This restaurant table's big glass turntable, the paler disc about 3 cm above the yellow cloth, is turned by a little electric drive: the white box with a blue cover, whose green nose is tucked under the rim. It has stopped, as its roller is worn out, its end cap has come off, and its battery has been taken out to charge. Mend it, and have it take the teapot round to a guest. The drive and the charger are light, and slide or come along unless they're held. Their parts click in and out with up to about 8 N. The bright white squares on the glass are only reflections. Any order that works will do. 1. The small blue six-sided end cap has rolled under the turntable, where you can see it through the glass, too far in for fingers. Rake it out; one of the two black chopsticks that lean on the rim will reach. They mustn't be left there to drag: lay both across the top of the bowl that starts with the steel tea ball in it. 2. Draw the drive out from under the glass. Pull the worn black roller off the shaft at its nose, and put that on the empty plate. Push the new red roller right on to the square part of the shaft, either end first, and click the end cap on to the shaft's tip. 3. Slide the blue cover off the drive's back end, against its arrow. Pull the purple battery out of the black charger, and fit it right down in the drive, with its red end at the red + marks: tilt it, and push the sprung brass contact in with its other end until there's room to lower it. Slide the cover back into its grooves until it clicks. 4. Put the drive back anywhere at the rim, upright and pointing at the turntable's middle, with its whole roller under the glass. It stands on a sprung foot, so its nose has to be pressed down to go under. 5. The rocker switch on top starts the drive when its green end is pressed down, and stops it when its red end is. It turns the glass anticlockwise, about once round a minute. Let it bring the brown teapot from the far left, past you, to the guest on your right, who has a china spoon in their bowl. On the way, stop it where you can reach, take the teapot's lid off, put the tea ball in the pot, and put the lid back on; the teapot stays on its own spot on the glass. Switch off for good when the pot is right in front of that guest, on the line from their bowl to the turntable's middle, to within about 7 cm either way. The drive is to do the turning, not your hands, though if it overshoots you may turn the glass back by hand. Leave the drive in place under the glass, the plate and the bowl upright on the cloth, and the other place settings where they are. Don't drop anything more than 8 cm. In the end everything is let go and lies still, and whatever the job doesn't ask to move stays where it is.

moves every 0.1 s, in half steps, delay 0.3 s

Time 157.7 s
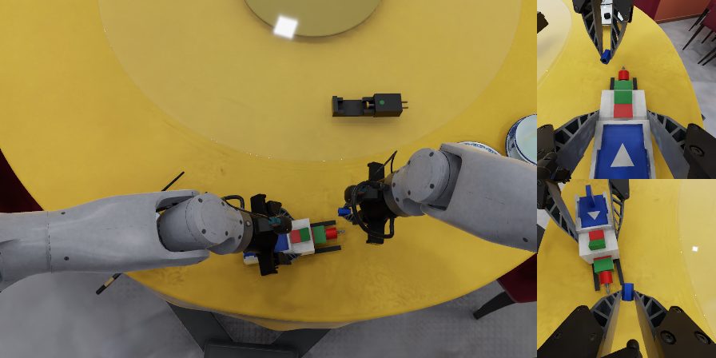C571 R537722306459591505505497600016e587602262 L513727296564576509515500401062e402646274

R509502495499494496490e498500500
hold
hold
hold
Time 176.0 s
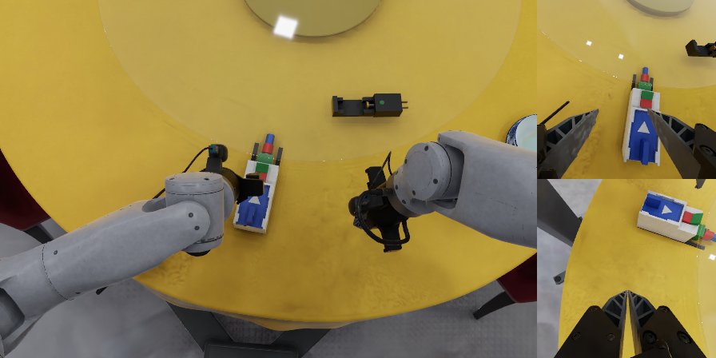C571 R539714299467594495487501599000e588595259 L481715321510588546599489500073e403660259

L383492446475452495500e423432470
L394484446478454499500e433432469
L408480448480460501500e445436469
L427480454484466500500e458444472
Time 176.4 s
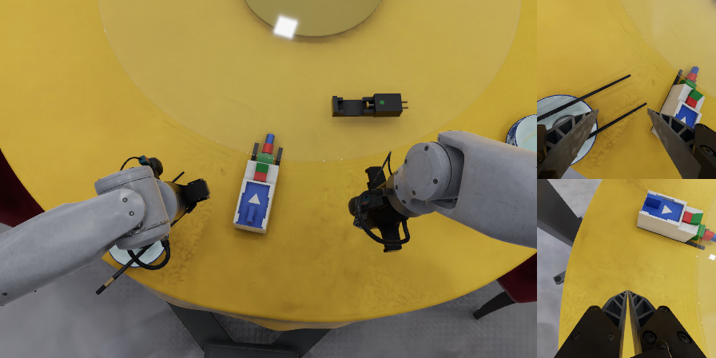C571 R539714299467594495487501599000e588595259 L458716310505596528593485535073e386649254

L445484465488474502500e469456478
L467490478492484501500e482474486
L485496492498494500500e493488495
L496498499
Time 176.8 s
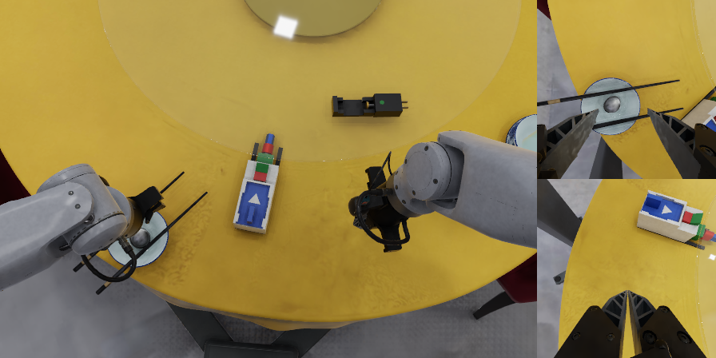C571 R539714299467594495487501599000e588595259 L441713300500599515579491560073e376637249

hold
hold
hold
hold
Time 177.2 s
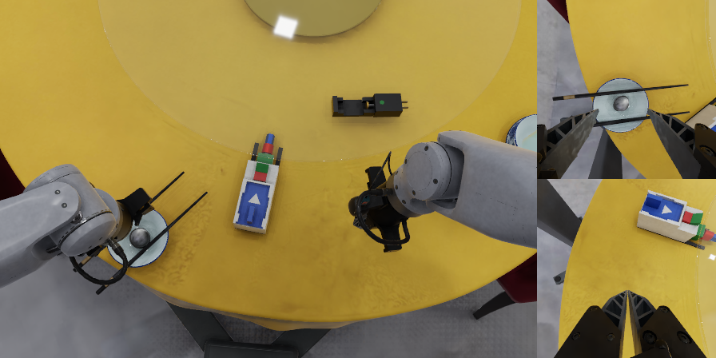C571 R539714299467594495487501599000e588595259 L438712298499599513577493564073e374634247

L500514498498500500480
L500526498498500500480
L500530498500500500489
L500528498
L498526498
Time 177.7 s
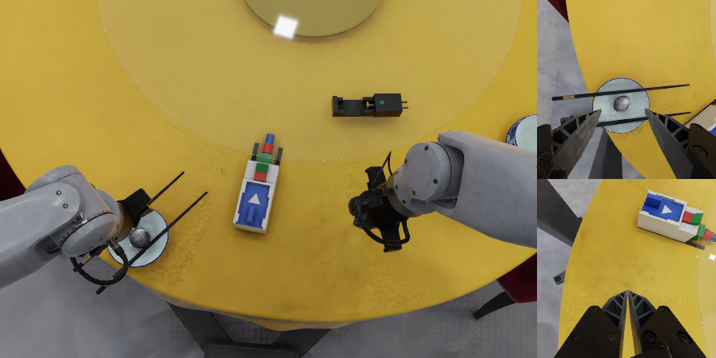C571 R539714299467594495487501599000e588595259 L438713298499599513577493564060e374635247

L498524498e503498510
L500520498e502496512
L496516503
L499516504
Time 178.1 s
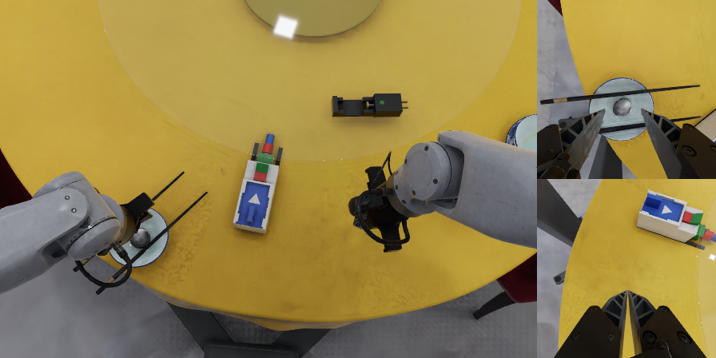C571 R539714299467594495487501599000e588595259 L438719298499599513577492564054e375636247

L500516502
L500516500
L498514500
L500512500
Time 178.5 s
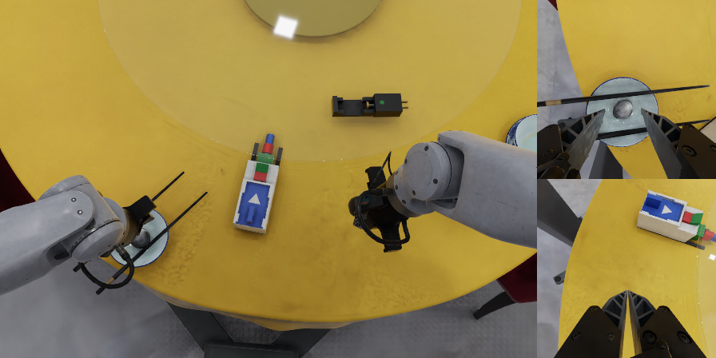C571 R539714299467594495487501599000e588595259 L438722298499599513577493564054e375636248

L500510498
L500510498
L500510500
L500510500e501496510
